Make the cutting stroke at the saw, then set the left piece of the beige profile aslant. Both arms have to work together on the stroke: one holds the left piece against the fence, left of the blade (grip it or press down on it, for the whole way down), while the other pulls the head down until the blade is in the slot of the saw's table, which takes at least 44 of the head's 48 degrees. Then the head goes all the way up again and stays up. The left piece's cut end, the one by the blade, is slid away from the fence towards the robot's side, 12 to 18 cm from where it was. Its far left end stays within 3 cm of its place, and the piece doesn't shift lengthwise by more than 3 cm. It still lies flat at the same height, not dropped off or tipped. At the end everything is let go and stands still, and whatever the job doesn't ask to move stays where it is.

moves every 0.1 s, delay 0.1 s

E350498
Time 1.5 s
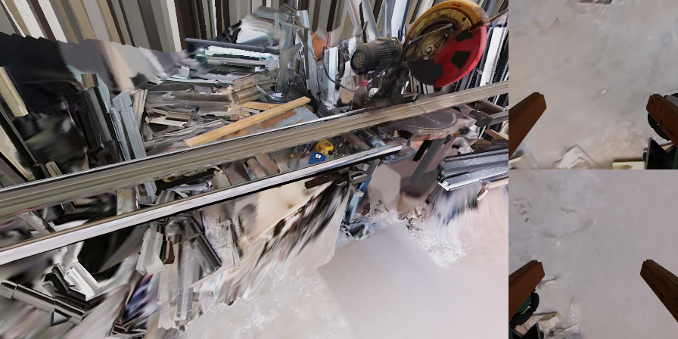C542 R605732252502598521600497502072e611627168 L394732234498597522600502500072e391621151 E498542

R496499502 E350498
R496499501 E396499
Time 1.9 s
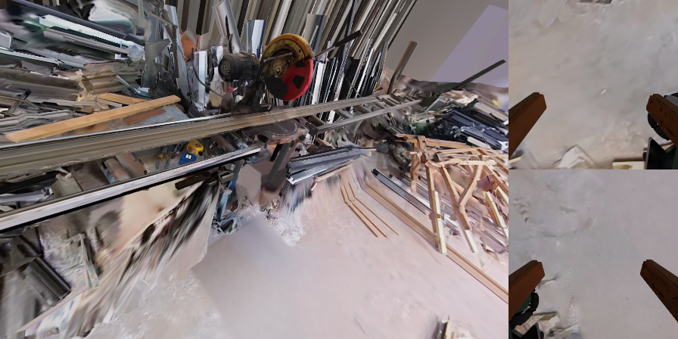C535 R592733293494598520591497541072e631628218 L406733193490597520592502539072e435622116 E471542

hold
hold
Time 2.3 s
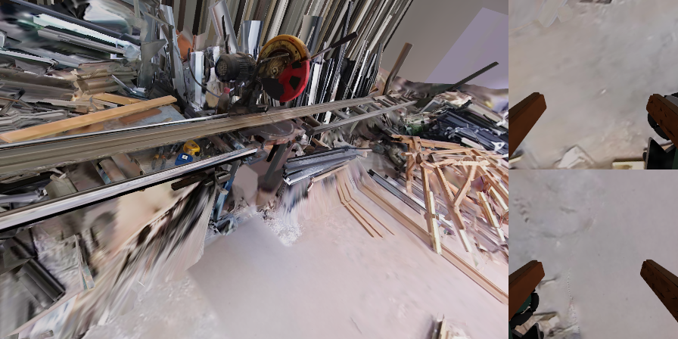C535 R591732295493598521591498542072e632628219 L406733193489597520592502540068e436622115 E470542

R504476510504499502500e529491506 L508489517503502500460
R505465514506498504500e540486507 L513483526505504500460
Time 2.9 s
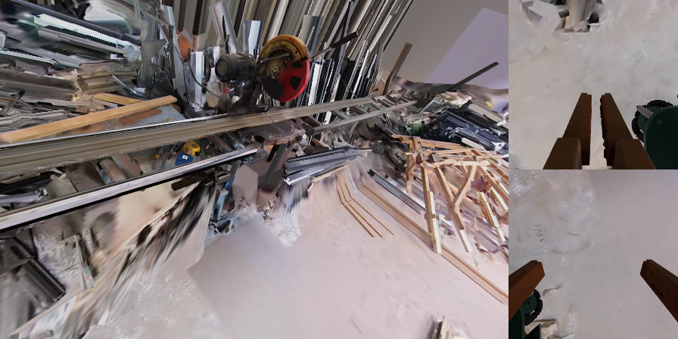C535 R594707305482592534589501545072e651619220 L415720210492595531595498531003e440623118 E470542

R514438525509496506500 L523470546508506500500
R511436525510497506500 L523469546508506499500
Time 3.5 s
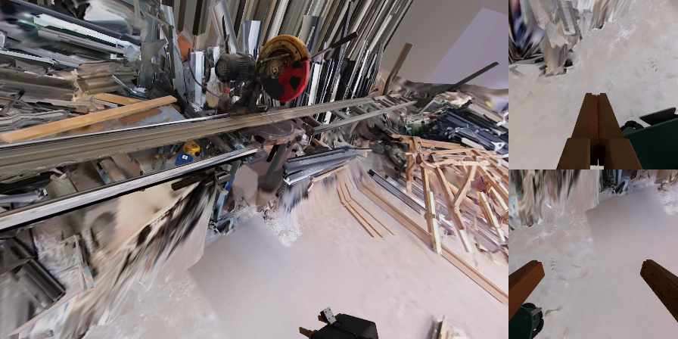C535 R600665321465579551585505552072e677597227 L430701240499588548599493515000e443629129 E470542

R512438525510497506500 L524469546508507499500
R511438524509497506500 L523468547508507500500
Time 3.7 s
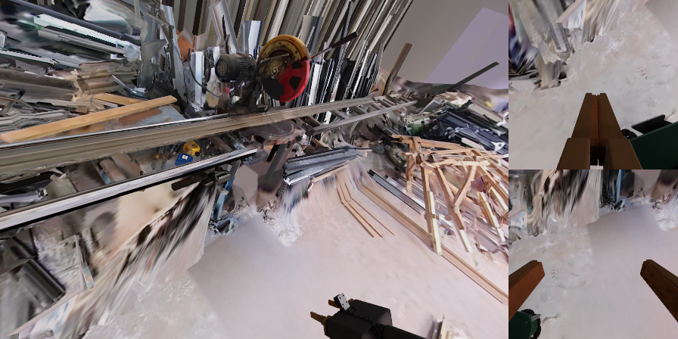C535 R602652327460573555584505554072e684588230 L436694250502585553599492510000e444631135 E470542

R511438524509498506500e523452510 L522469547508506500500
R510438524510497506500 L523468547508506499500
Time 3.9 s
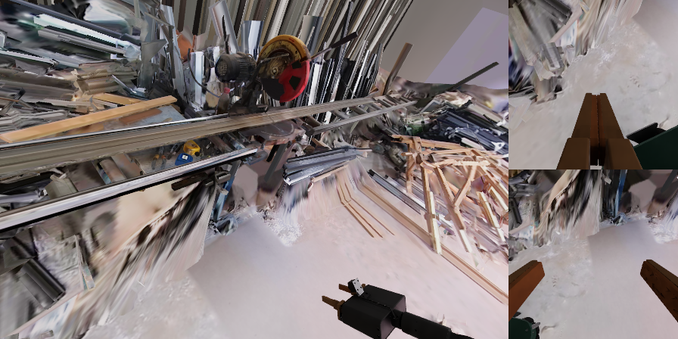C535 R604638332455567559582506556072e688578232 L440687260505582558600491504000e444633141 E470542

R512439522509497506500 L523469546508507500500
R510438523509497506500 L523468547508507500500
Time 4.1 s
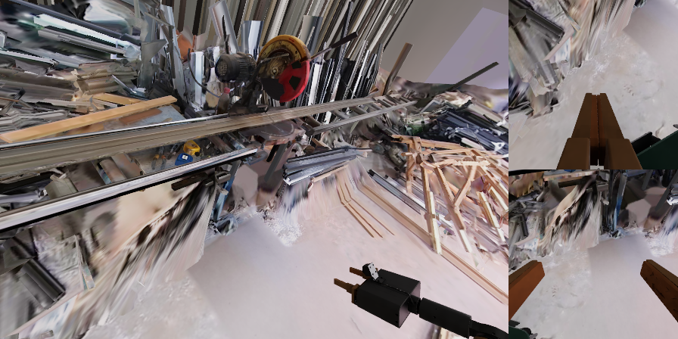C535 R606624337450559563581506559072e692568233 L445681270508578562600491499000e444635148 E470542

R511438525510498506500 L523468546508506500500
R511439524510497506500 L523468547509506500500
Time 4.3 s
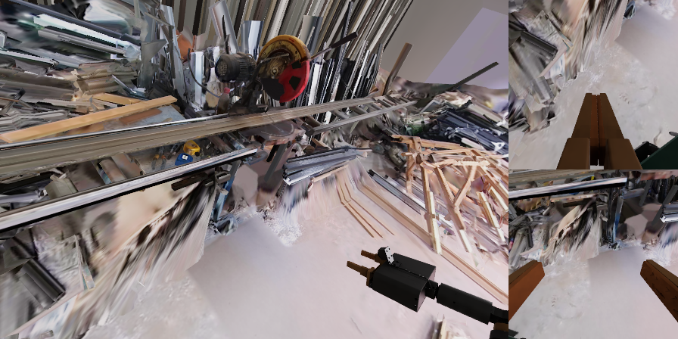C535 R608610343445552566579506561072e695557235 L450674280511574566599491493000e444636156 E470542

R512438524509497506500e504444510 L523469546508507499500
R511440523509498506500 L523468546508507500500
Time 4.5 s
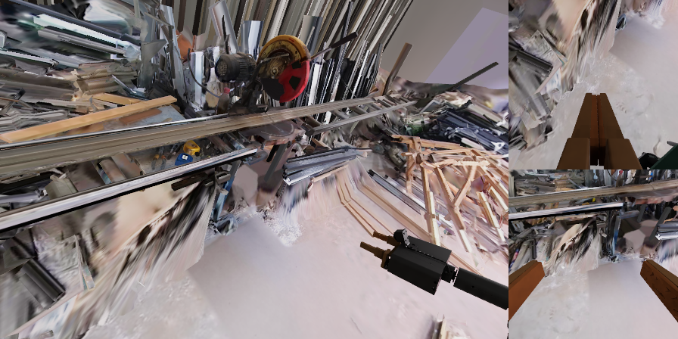C535 R610596348441543568577506563072e696547236 L455668290515570570599492488000e444636164 E470542

R511440523509498506500 L522467547508506500500
R511438524509497506500 L523467546508506500500
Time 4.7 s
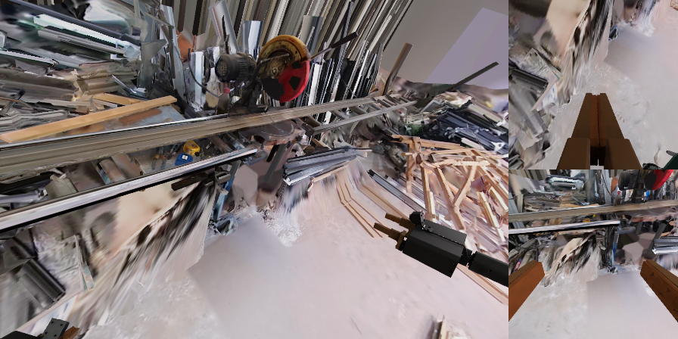C535 R612582353438535570576505565072e696536238 L460661300518566573598492482000e444636173 E470542

R510438524509497506500 L523467546508507500500
R510441524509497506500 L523468546508507500500
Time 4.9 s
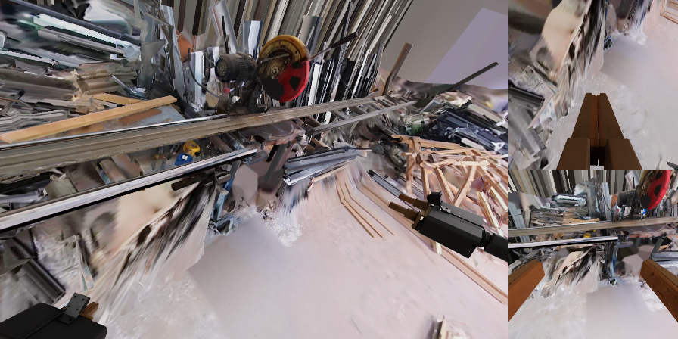C535 R615568358434527570574505567072e695526240 L466654310522562575597493477000e444635182 E470542

R510439524510497506500 L522467546508506500500
R511439524509498506500e501501510 L522466546508506500500
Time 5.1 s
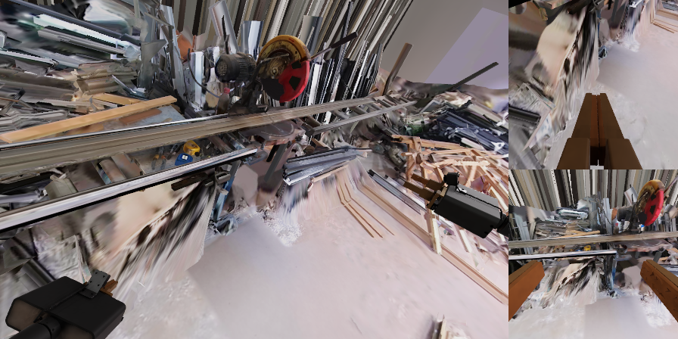C535 R617555363431518570572504569072e694522243 L471648319526557578596495471000e443633191 E470542

R511438524509498506500e503508513 L522467546508507500500
R510436524511497506500 L522468546508507500500
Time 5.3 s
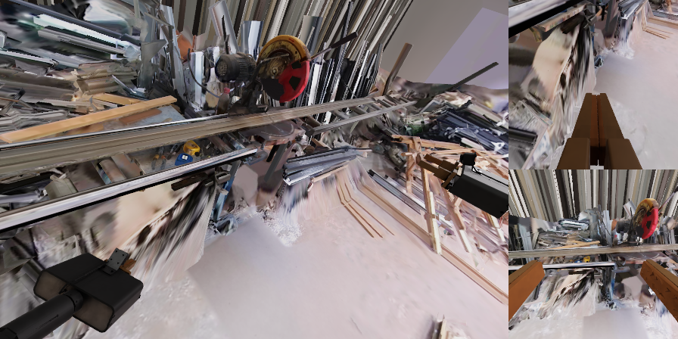C535 R619542368430511570571503571072e694521245 L476641329531552579594496466000e442630200 E470542

R509447521509498506500 L518474538506505500500
R506459516506499504500 L514476530505504500500
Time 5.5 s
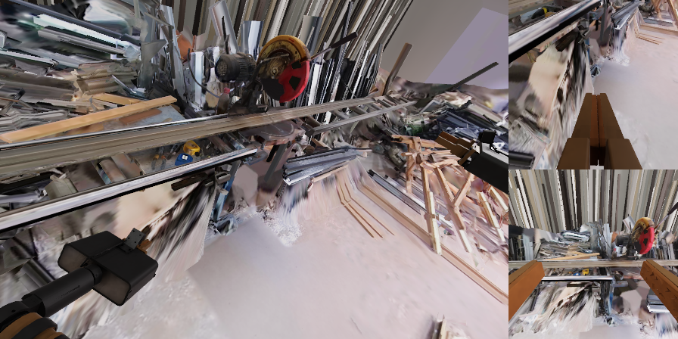C535 R621528373428502569569501572072e694522249 L481634339535548581592498461000e441626208 E470542

R504473510504499503500e503512511 L509484520504503500500
R503485506502499502500e504516508 L505492512
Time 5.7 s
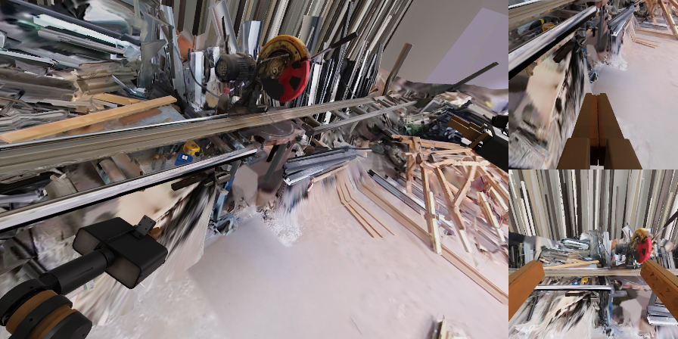C535 R622521376427497568568500573072e694523252 L484630344537545581591499459000e441623213 E470542

R501490502 L502496506
R500497501 L500498501
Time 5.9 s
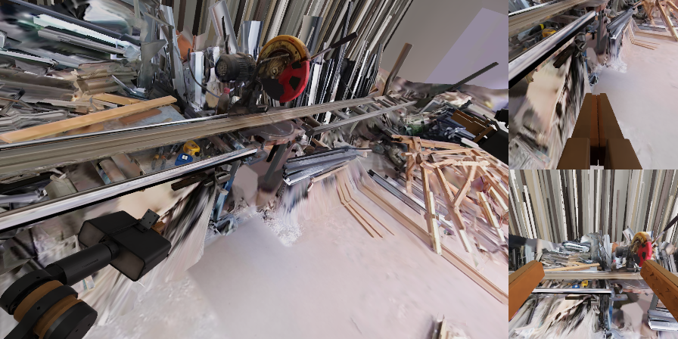C535 R623518377427495568568500573072e695526253 L485629346538544581591500458000e441622215 E470542

hold
hold
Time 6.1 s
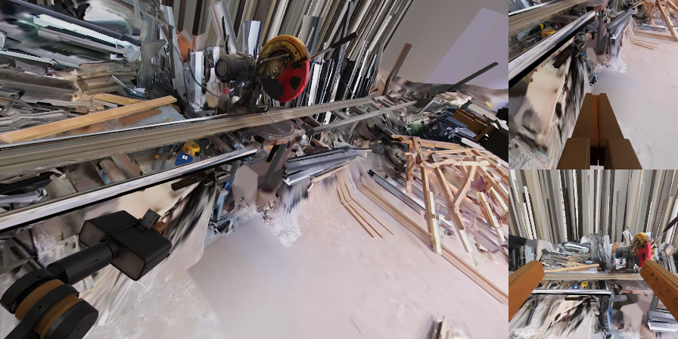C535 R623517378427495568568500573072e695526253 L485629346538544581591500458000e441621216 E470542

hold
B505498501
B509496501
B513493500
B516492500
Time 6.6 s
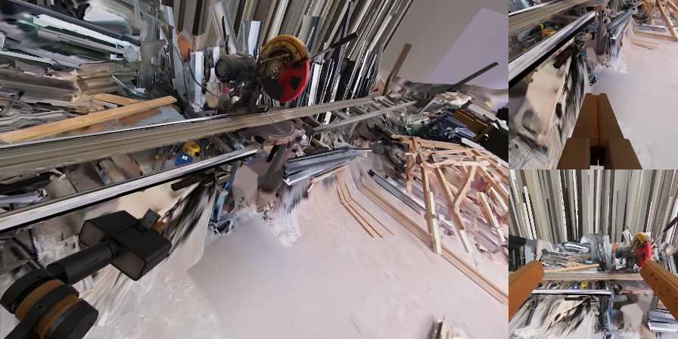C535 R623517378427495568568500573072e695526253 L485629346538544581591500458000e441621216 E470542

B517491500
B517490499
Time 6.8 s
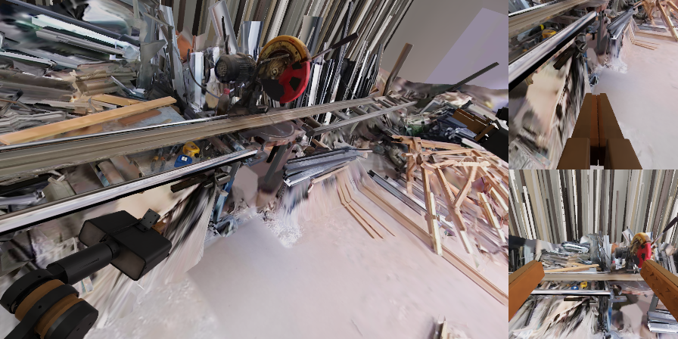C535 R623517378427495568568500573072e695526253 L485629346538544581591500458000e441621216 E470542

B517490499
B517490500
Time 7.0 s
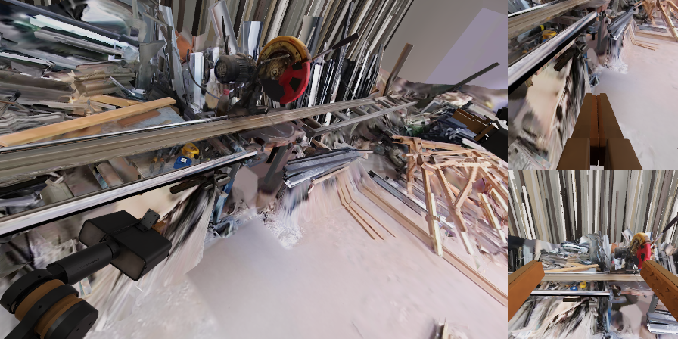C535 R623517378427495568568500573072e695526253 L485629346538544581591500458000e441621216 E470542

B518491500
B518491500
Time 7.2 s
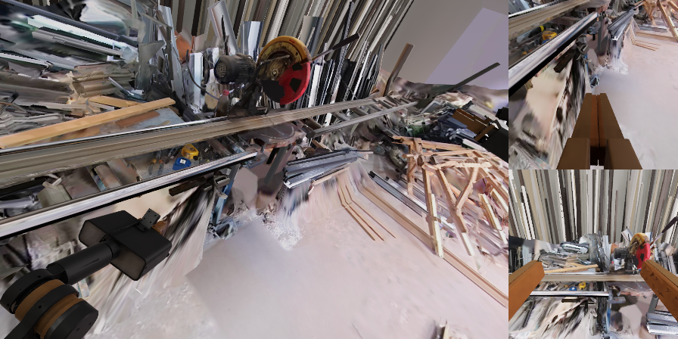C535 R623517378427495568568500573072e695526253 L485629346538544581591500458000e441621216 E470542

B518491499
B517490499
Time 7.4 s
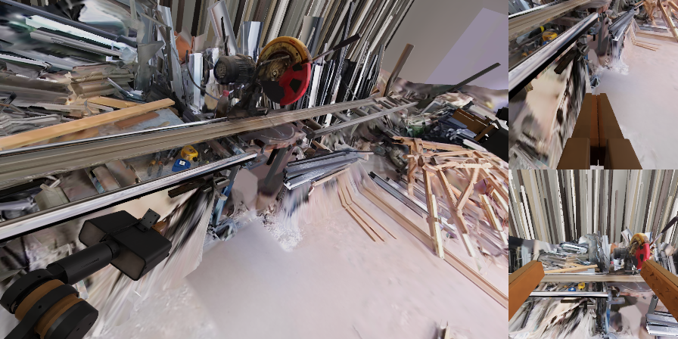C535 R623517378427495568568500573072e695526253 L485629346538544581591500458000e441621216 E470542

B517490500
B517490500
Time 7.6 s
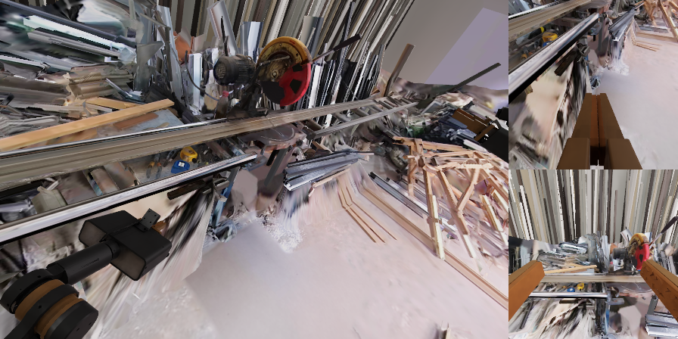C535 R623517378427495568568500573072e695526253 L485629346538544581591500458000e441621216 E470542

B517491499
B517491499
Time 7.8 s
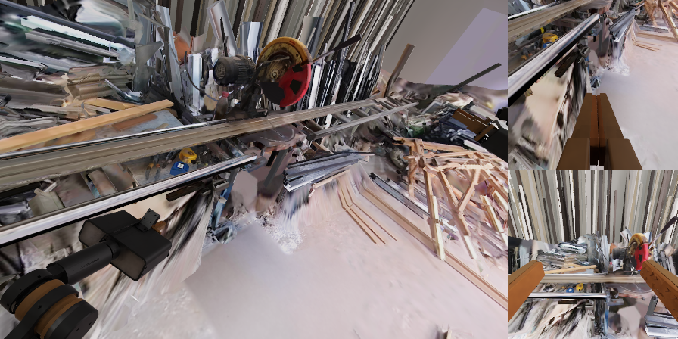C535 R623517378427495568568500573072e695526253 L485629346538544581591500458000e441621216 E470542

B517491499
B517491499
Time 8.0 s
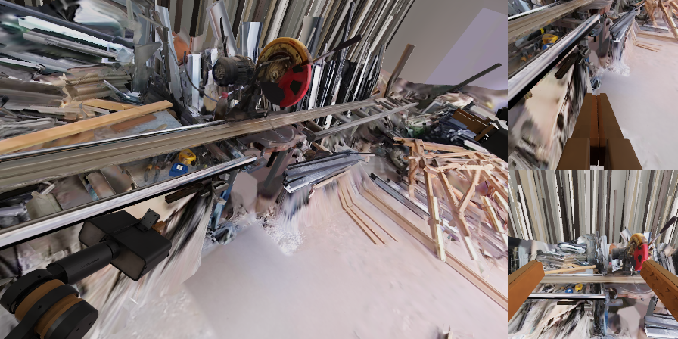C535 R623517378427495568568500573072e695526253 L485629346538544581591500458000e441621216 E470542

B517490499
B517490499
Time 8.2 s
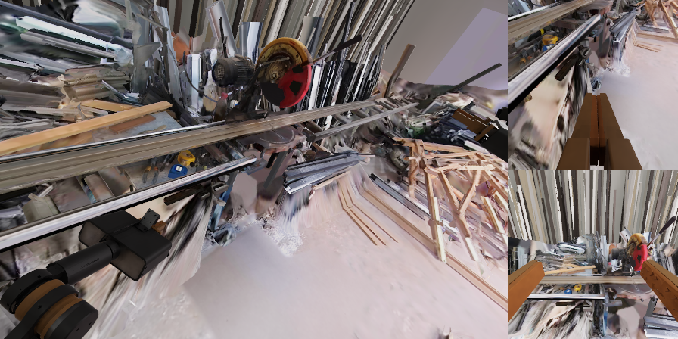C535 R623517378427495568568500573072e695526253 L485629346538544581591500458000e441621216 E470542

B517490499
B518490500
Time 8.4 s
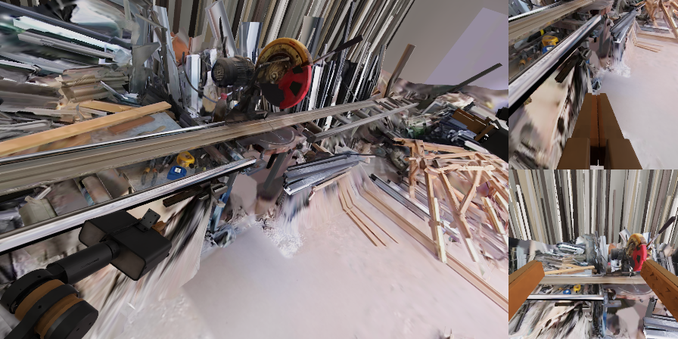C535 R623517378427495568568500573072e695526253 L485629346538544581591500458000e441621216 E470542

B518491500
B518491499
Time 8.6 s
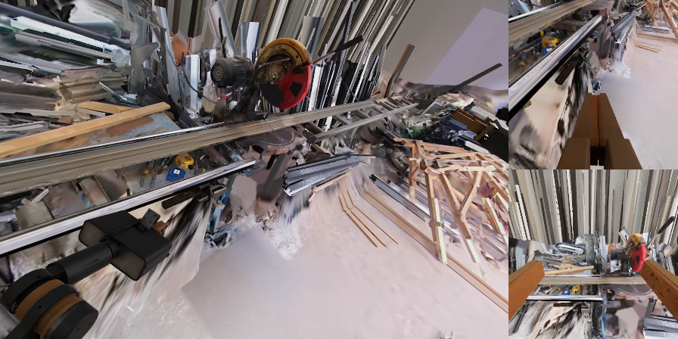C535 R623517378427495568568500573072e695526253 L485629346538544581591500458000e441621216 E470542

B517491499
B517491499
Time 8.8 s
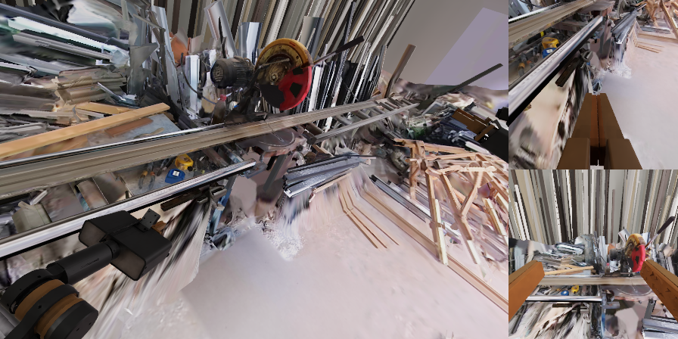C535 R623517378427495568568500573072e695526253 L485629346538544581591500458000e441621216 E470542

B517490499
B517490500
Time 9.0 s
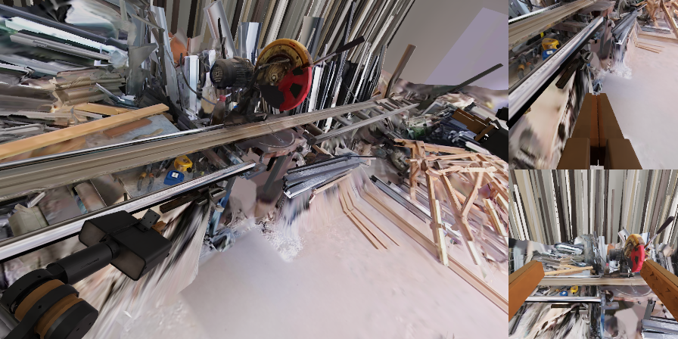C535 R623517378427495568568500573072e695526253 L485629346538544581591500458000e441621216 E470542

B517490500
B517490499
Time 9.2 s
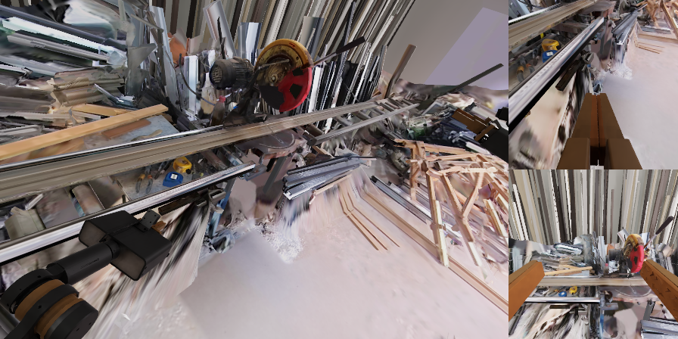C535 R623517378427495568568500573072e695526253 L485629346538544581591500458000e441621216 E470542

B517491499
B517491499
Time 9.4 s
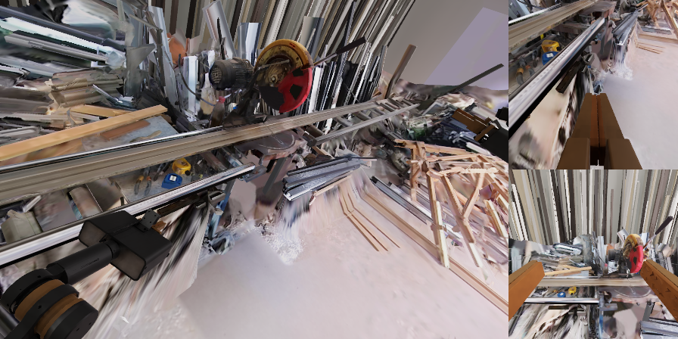C535 R623517378427495568568500573072e695526253 L485629346538544581591500458000e441621216 E470542

B517491500
B517491500
